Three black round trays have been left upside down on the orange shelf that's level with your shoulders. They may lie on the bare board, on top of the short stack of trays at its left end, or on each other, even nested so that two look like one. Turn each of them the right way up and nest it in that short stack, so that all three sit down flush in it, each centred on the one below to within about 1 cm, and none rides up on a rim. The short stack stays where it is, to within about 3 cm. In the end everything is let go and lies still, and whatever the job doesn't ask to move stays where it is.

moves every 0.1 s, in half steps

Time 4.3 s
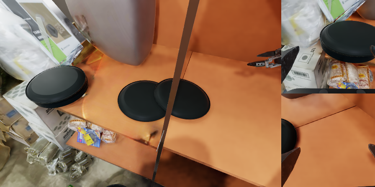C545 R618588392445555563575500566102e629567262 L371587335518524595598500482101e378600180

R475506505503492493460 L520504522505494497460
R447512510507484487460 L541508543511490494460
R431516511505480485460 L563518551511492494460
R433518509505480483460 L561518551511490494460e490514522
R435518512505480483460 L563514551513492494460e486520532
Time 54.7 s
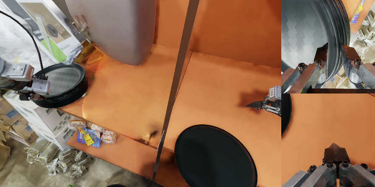C545 R597607341459576551525456586000e627564214 L404609354497589546500546411018e384574237

L488482477
L498482471
L502474460515500499500
L501464451531498498500e465524395
L505460444537500497500e464540383
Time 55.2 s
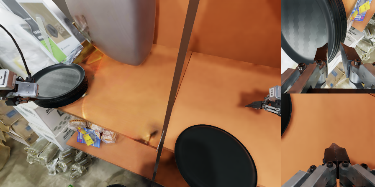C545 R597607341459576551525456586000e627564214 L403602347496583556503556417018e381573225

L508462440537500499500
L505484462520500500500
L511500486
L504504499
hold
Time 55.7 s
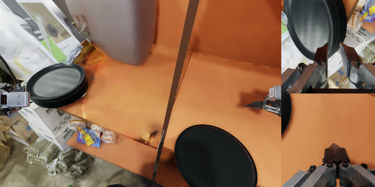C545 R597607341459576551525456586000e627564214 L404597340497573569503569427018e376581213

hold
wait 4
L524506501495506485524
L548510503491512472524
L550510506490512467516
L550508506490512467500
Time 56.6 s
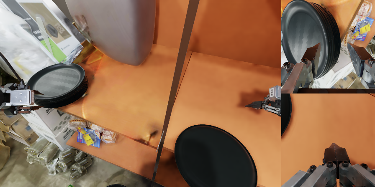C545 R597607341459576551525456586000e627564214 L414599340517576563509563423041e376582215

L550508506492514466500
L552508506492514466500
L550510506490512466500e501500515
L549508508490512467500e501498516
L548512505490512469500
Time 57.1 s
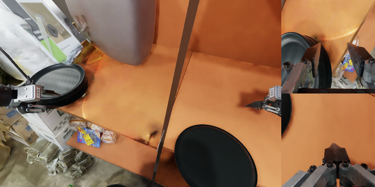C545 R597607341459576551525456586000e627564214 L429600341547570553517552416041e376583219

L551514502488512467500
L554514496486512467500
L556514493486512467500
L560516487486512469500
L560518483486512469500
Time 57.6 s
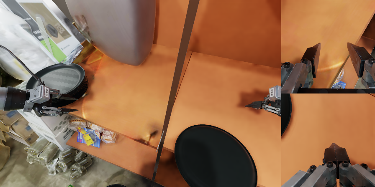C545 R597607341459576551525456586000e627564214 L443603339570559540520537409041e375586224

L561520477483512470500
L561522471481512472500
L536514483489508484500
L536514481489506484500
L553512470484510477500
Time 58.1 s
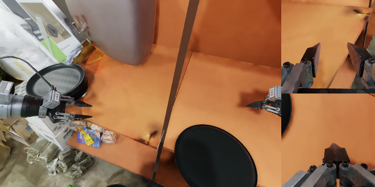C545 R597607341459576551525456586000e627564214 L458606332586544524517519403041e375590227

L540518473487508483500
L538518473487506483500
L550514465484508478500
L543520468485508483500
L543520466485508485500
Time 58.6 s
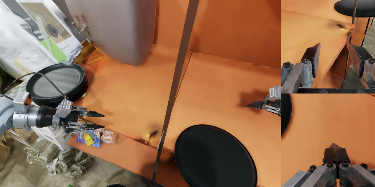C545 R597607341459576551525456586000e627564214 L470610325594532513512504401041e374593229

L548518461481510482500
L546520462483508484500
L546520462483508484500
L550518455481510482500
L545522460483508484500
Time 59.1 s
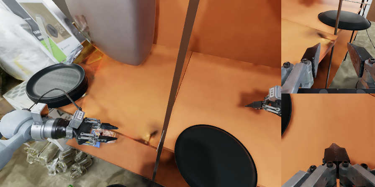C545 R597607341459576551525456586000e627564214 L482614315598519501504487401041e373596230

L547520458483506482500e495528505
L552518455480508480500e497532507
L543516459481508484500
L544518462481506484500
L551516459478506479500
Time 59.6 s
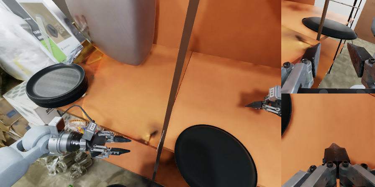C545 R597607341459576551525456586000e627564214 L493617305600502495495470405041e373602233

L539518465482506486500
L539518465481506484500
L548516461476504479500
L537520468480504486500
L534514470480504486500
